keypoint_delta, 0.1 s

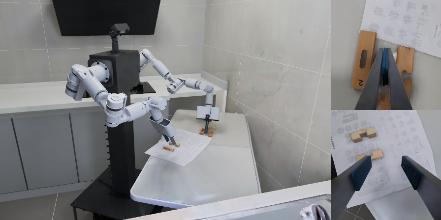R 31 690 1343, 35 89 30, 64 0 -76, 49. L 291 761 1624, -11 89 -45, -97 0 23, 0. Camera 778, 0 34 94, 100 0 0

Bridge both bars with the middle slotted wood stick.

R502497502503499497498499504 L500496500500499500500499500
